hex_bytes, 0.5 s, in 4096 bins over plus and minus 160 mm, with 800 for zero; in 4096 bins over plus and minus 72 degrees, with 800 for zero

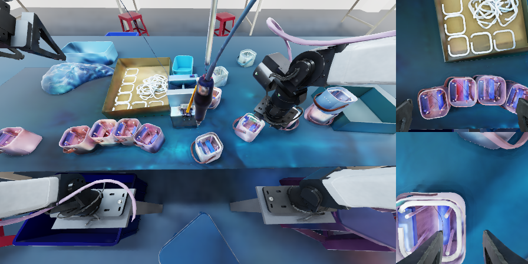R 256 353 273, 24 94 24, 72 0 -70, 35. L -359 136 292, -1 87 49, 100 2 0, 90. Camera 457, 1 84 54, 100 -1 0

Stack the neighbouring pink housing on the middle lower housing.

74A7F9A2E8018037F89AC800800800800800800000
